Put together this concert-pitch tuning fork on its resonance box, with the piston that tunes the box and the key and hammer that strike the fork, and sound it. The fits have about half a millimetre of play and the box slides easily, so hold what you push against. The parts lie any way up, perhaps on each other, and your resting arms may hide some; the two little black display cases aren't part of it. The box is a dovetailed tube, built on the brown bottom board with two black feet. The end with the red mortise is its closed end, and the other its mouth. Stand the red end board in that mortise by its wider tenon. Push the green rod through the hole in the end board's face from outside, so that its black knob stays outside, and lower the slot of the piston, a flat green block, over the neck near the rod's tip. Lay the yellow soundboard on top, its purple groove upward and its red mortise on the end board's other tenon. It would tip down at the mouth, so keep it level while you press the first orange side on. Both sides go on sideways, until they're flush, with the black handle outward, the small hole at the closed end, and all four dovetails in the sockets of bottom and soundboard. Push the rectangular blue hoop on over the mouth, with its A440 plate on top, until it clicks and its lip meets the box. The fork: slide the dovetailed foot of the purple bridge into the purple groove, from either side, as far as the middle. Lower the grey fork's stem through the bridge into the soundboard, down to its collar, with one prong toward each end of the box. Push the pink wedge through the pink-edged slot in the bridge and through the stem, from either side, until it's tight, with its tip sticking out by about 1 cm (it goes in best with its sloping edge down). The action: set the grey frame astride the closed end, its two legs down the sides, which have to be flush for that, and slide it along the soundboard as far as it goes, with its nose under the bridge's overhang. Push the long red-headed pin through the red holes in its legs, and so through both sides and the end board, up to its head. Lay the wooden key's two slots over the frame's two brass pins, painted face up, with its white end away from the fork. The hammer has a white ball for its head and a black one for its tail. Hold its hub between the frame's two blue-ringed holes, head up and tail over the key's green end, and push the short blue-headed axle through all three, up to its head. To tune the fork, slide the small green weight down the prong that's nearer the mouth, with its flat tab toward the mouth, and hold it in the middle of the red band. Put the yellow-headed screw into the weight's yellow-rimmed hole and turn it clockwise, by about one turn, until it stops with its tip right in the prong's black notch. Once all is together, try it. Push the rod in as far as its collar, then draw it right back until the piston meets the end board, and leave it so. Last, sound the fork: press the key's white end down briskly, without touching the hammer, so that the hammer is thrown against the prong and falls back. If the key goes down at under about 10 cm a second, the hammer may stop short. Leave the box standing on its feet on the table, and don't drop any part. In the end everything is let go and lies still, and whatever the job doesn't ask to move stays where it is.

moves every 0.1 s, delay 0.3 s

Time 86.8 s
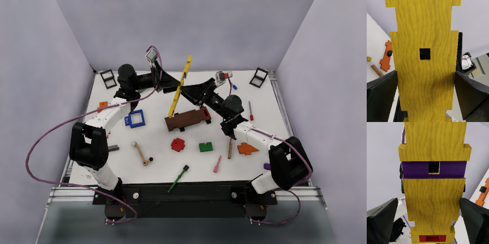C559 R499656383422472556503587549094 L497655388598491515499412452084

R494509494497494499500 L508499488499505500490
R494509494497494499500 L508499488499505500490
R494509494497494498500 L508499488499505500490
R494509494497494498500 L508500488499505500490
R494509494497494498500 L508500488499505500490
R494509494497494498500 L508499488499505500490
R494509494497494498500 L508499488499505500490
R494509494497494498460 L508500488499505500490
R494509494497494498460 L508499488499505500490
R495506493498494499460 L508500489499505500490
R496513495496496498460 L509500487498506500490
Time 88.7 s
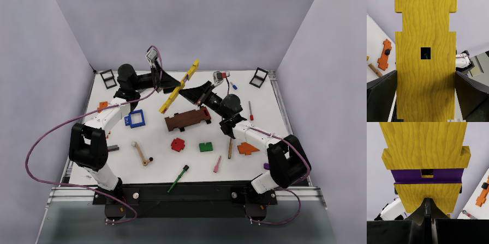C559 R497656382420473553502588548000 L497653386599491513498412452084

R501506497 L507503495500503500490
R501506497 L507503495500503500490
R501506497 L507503495500503500490
R501506497 L507503495500503500490
R501506497 L507503495500503500490
R501506497 L507503495500503500490
R501506497 L507503495500503500490
R501506497 L507503495500503500490
R501506497 L507503495500503500490
R501506497 L506503495500503500490
R501506497 L507503495500503500490
R501506497 L507503495500503500490
R501506497 L507503495500503500490
R501506497 L506503495500503500490
R501506497498499499540 L507503495500503500490
R501506497498499499540 L507503495500503500490
R501506497498499499540 L506503495500503500490
R501508500497501499540 L505503495499503501490
R501509501497501499540 L505504495499503501490
R501510503497501499540 L504504496499503501490
R501508504498502499519 L503504496498503501490
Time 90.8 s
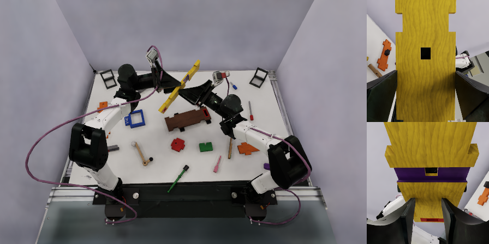C559 R497656380419472551500587549047 L498653386599490513498412452084

R502503505499502500511 L501503498498502501490
R502501505 L499504502
R502501505 L499504502
R502501505 L499504503
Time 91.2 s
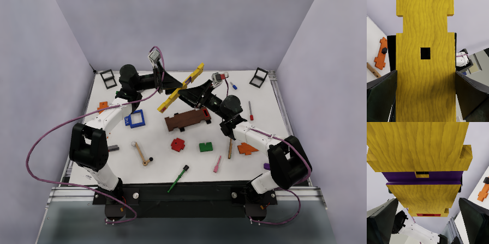C559 R496658379418474550501588547094 L499653384599490510496412453084

R502501505 L499504503
R502501506 L499504503
R502501506 L499504503
R502501505 L499504503
R502501506 L499504503
R502501506 L499504503
R502501506 L499504503
R502501505 L499504503
R502501506 L498504503
R502501506 L499504503
R502501506 L499504503
R502501506 L499504503
R502501506 L498504503
R502501506 L499504503
R508502502500503500500 L499504503
R513504499500504500500 L499504503
R518505496500504500500 L498504503
R522506495499505500500 L497504505
R523507495499505500500 L493503510501496500490
R525506495500505500500 L491502514501494500490
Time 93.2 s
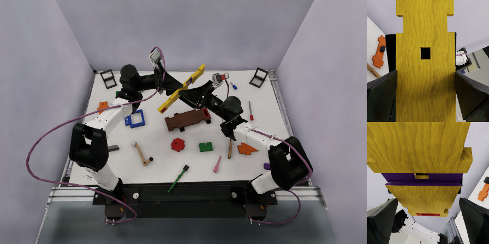C559 R497658378418474550501588547094 L500653383599491508496412453084

R527493494504505503500 L490502516500493499490
R526482492507504504500 L491502516500493499490
R523480492507503505500 L492502514500494499490
R518480494507502505500 L496502511500495499490
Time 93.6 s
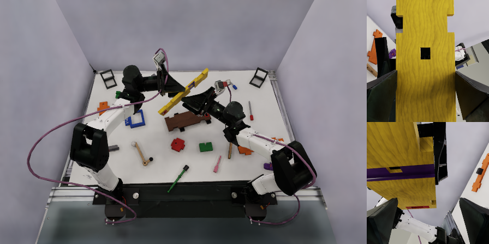C559 R501666376418481553505591541094 L502654380600492503494412453084

R516482494507501504500 L499502506
R516483493507501504500 L501503503
R517482492507501504500 L501504502
R518481491507501505500 L501504501
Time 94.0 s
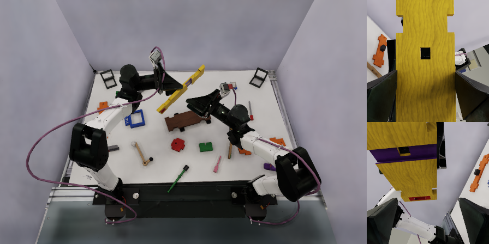C559 R505666374419480555506591541094 L500653383599491508496412452084

R516480492507501505500 L501505500
R514481494507501505500 L501504500
R511481495507501505500 L501503499
R510480496507501505500 L500503499
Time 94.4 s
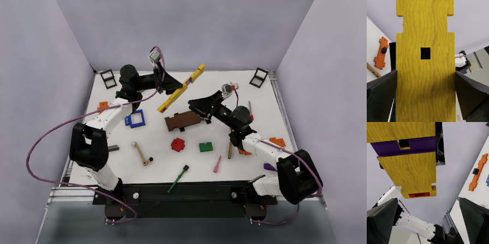C559 R507666373419480556506591541094 L500653384599490509496413451084

R510479496507501505500 L500503499
R510478496507501505500 L500503499
R509479496507500505500 L500503499
R506483496506500504500 L500502499
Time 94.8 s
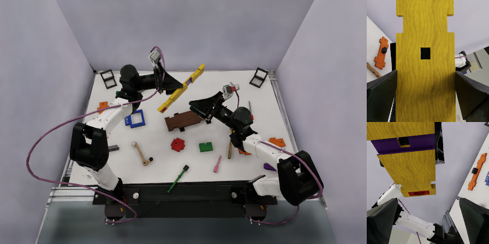C559 R507667373419481556507591541094 L500653384599490509496413451084

R502491497504499502500
R500497498
hold
hold
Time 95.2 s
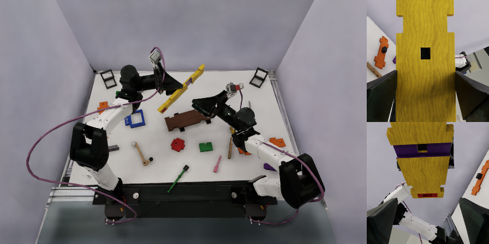C559 R510662372421474555503588547094 L500654384599490509496412452084

R500502501
R500502501
R500502501
R500502501
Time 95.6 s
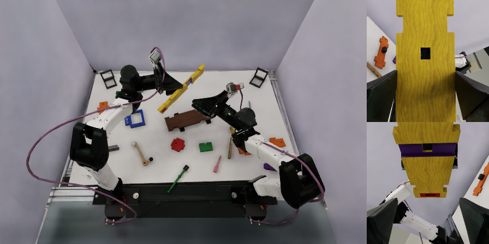C559 R510661371420473554503588547094 L500654384599490509496412452084

R500502501
R500502501
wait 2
R496500503499506502500
R493499505499511505500
R490498507499516507500
R488495508501519508500
R491491511503521509500
R493490514504523509500
R494492516503524509500
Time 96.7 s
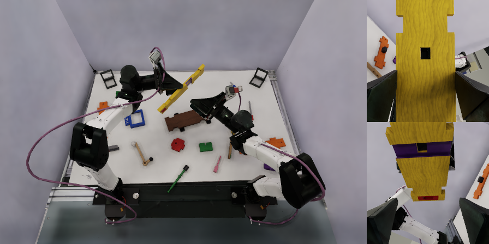C559 R507662372425473560503590544094 L500654384599490509496412452084

R494493515503525509500
R495491514504520507500
R496488514504515505500
R497484514504510504500
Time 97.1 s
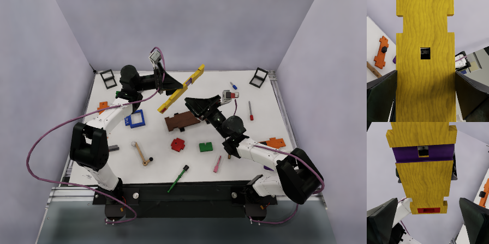C559 R503662373438467571504590544094 L500654384599491509496412452084

R494479511505506504500
R492479507505503503500
R490482504505502502500
R489484503504501502500
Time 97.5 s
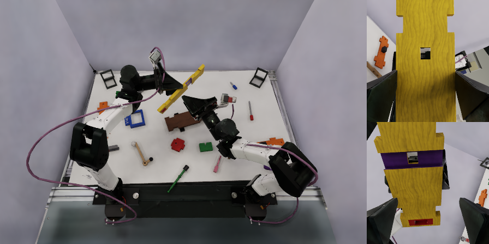C559 R502662378449466579507590543094 L500654384599491509496412452084

R490486502504501501500
R489486503504501501500
R489486503504501501500
R489486503504501501500
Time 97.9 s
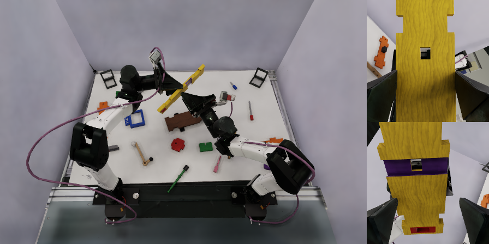C559 R501661379450465579507590544094 L500654384599491509496412452084

R491487501503500501500
R492488500503500501500
R492488499503500501500 L502500498
R492488499503500501500 L502500499
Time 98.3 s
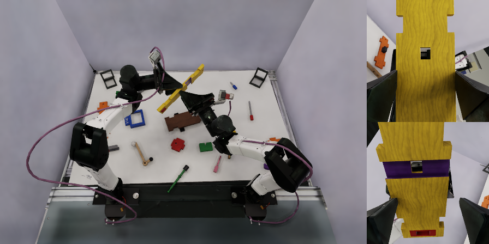C559 R499660380450465579507589544094 L499654384599491510496412452084

R492488499503500501500 L502500499
R493488499503500501500
R495489498503500501500 L502501498
R496490497503499501500 L503501496
R496491496503498501500 L504502495
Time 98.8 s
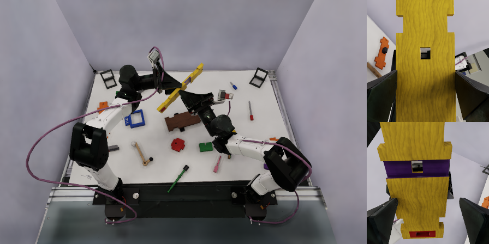C559 R499660381451465580508589544094 L499654385599490511497412453084

R496491495503497501500 L504502495500503501490
R496492495502497501500 L504503495500503502490
R497493495502497501500 L505503494500503502490
R497493495502497502500 L505503494501503502490
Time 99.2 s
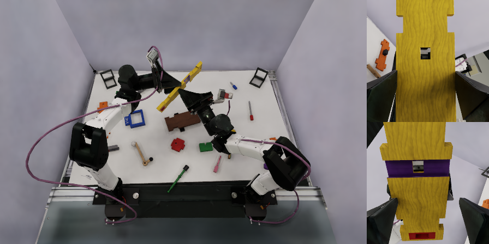C559 R499659382453464581509589545094 L498653386599489513497412453084

R497493494502497502500 L505503494501503502490
R497493494502497502500 L505503494501503502490
R497493495502497502500 L505503494501503502490
R497493495502497502500 L505503494501503502490
R497493494502497502500 L505503494501503502490
R497493494502497502500 L505503494501503502490
R497493494502497502500 L505503494501503502490
R503495491502497502500 L505503494501503502490
R508497487502497502500 L505503494501503502490
R514499483502497502500 L505503494501503502490
R519501479502497501500 L505503494501503502490
R524508480 L504502495
R524517486
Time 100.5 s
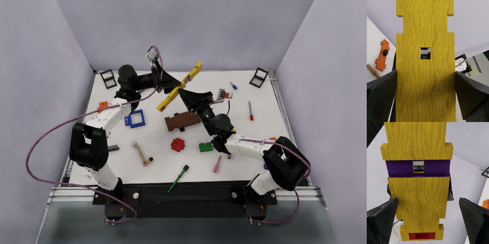C559 R499658381452463580508588546094 L498653386599490512497412453084

R522518491 L497498503
R517522496496501499500 L496496505
R516525498495502498500 L496496505
R516526499495502498500 L496495504
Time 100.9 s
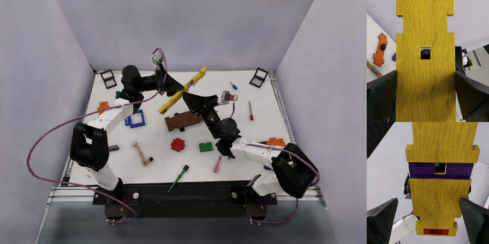C559 R502655375450458576505586550094 L501655383599492507496412453084

R518525499495502498500 L496495504
R519523498495502498500 L497496503
R519524499495502498500 L499496502
R518524501495503498500 L500496501
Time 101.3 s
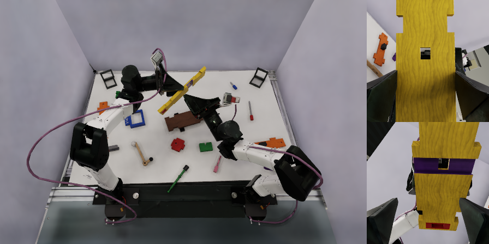C559 R503655373450458576504586551094 L500655383599492508497412453084

R515525504494503498500 L501496501
R513526505494503498500 L501496500
R512525506494503498500 L501496500
R512525506494503498500 L500496500
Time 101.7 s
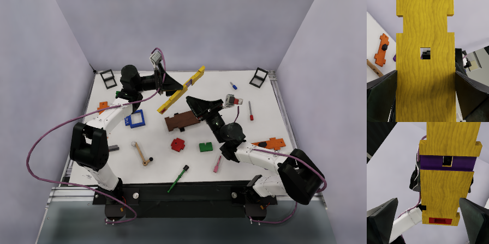C559 R505655371449457575504586551094 L500655384599492508497412453084

R512525506494503498500 L500496500
R511522505495502498500 L500497500
R507513503496501499500 L500498500
R504505501
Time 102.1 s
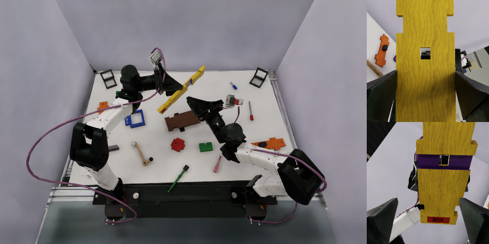C559 R506657371450458576505586550094 L500655384599492509497412452084

hold
R499503499
R498505501
R498505501
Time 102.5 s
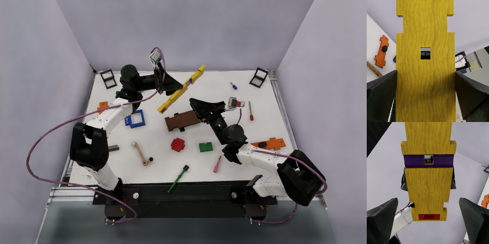C559 R509660372451461578506588548094 L500654384599491509497412452084

R498504501
R498504501
R498503501
R499503501
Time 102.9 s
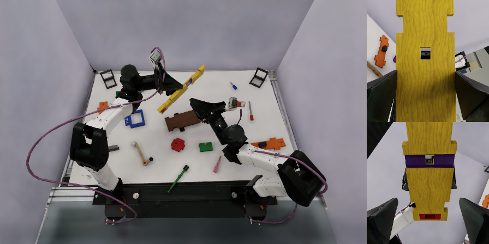C559 R509660372451461578506588547094 L500654384599491509497412452084

R499502500
hold
hold
hold
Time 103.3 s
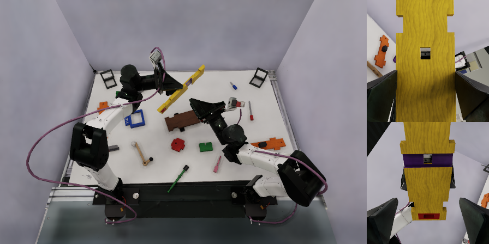C559 R509661372451462578506588547094 L500654384599491509497412452084

hold
R496499502
R492498504500500501500
R489496507
R487491508
R488482507503501504500
R487478506504501505500
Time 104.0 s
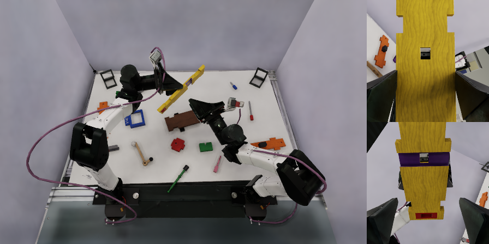C559 R508663373450464579508589545094 L500654384599491509497412452084

R487479506504501505500
R489478507504502505500
R490476507505502505500
R491474506505502506500
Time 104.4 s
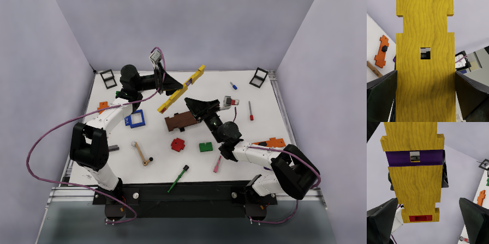C559 R504664375449466579508590544094 L500654384599491509497412452084

R493477504505502505500
R494478504505502505500
R494478504505502505500
R495477503505502505500
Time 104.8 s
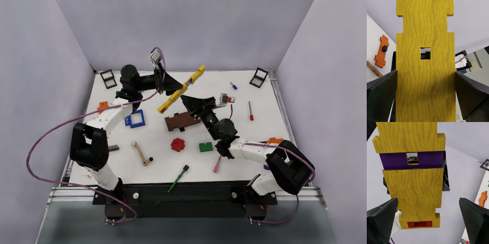C559 R501664378448466579508590544094 L500654384599491509497412452084

R495477503505502505500
R495477502505502505500
R495478502504502504500
R496480501504502504500
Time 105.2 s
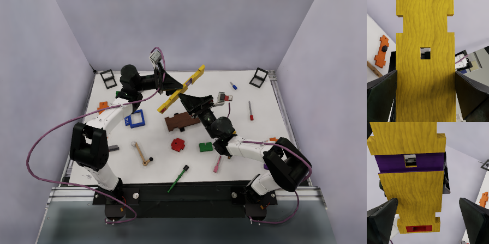C559 R499663379449466579508590544094 L500654384599491509497412452084

R497480500504502504500 L502500498
R498480500504502504500 L502500498
R497480500504501504500 L502500498
R497480500505501504500 L502500498
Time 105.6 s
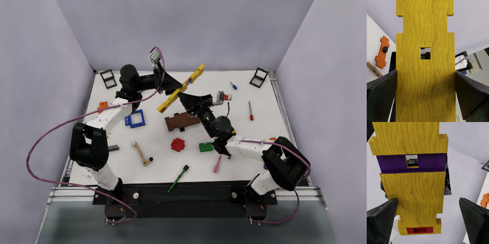C559 R498663380449466579507590544094 L499654384599491510497412452084

R498481499504501503500 L502501497
R499483498504501503500 L502503497
R500485497504500503500 L503505495
R500487496504499503500 L503506495
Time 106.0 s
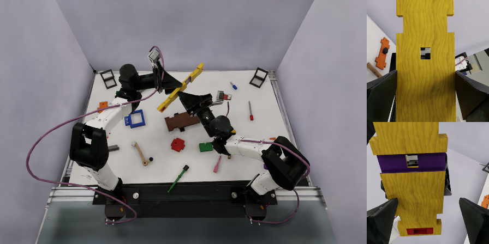C559 R498662381451465580507590544094 L499653385599491511497412452084

R500488496503499502500 L503506495499503501490
R500489496503499502500 L503507495499503501490
R500490497503499502500 L503508495499503501490
R500491497502499502500 L503509495499503502490
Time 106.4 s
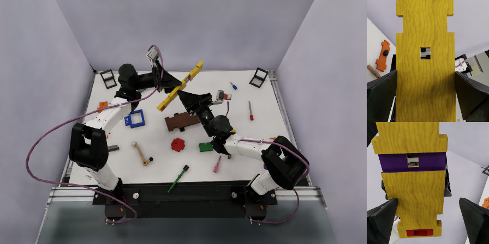C559 R498660381452464580508589544094 L498652386599490513497413452084

R501492497502499502500 L504510495499503502490
R501493497502499502500 L504511495498503502490
R501494497 L504511496498503502490
R501498498 L504512496498503502490
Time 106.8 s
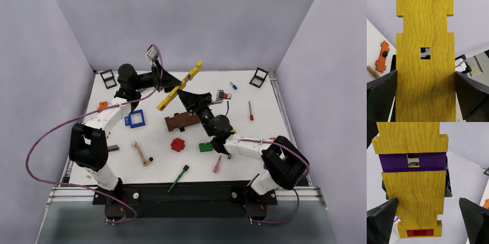C559 R497659381452463580508589545094 L498651386599489513496413451084

R501504500 L504511496498503502490
R501512502497500498500 L502510499498502502490
R501517504495500497500 L498508504497499501490
R501517503495500497500 L498508504496499501490
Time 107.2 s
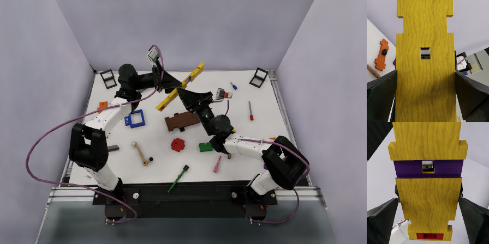C559 R497654379453457577503587550094 L499652384599490510496413450084

R501516503496500497500 L498507504496499501490
R501514503496500497500 L498505504496499500490
R501511503497501498500 L499502504
R500509502498501498500 L499500503
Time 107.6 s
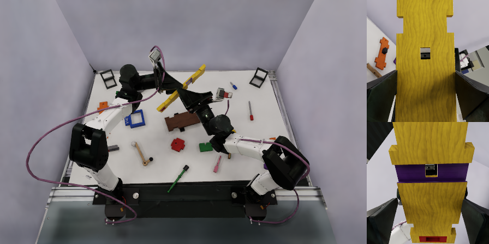C559 R497654379452458577503587550094 L500653383599490509496414450084

R500506502 L499498502
R500505502 L499496502
R500504502 L499495502
R500504502 L499495501
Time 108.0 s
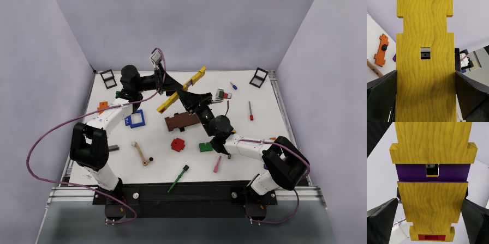C559 R497656379451460577504588548094 L500655383599492508497412453084

R500504499 L499495501
R499504497 L499496501
R500503498 L499496501
L499497501
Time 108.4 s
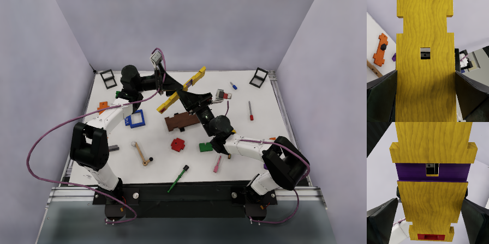C559 R497657379451460577504588548094 L500655383599492508496411454084

L499497502
L499498502
L499498502
L500498501
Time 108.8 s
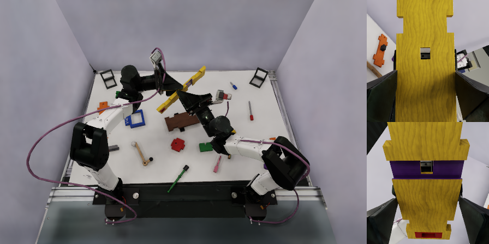C559 R497658379451461578505588547094 L500655383599491508496412453084

L500498501
hold
hold
hold
hold
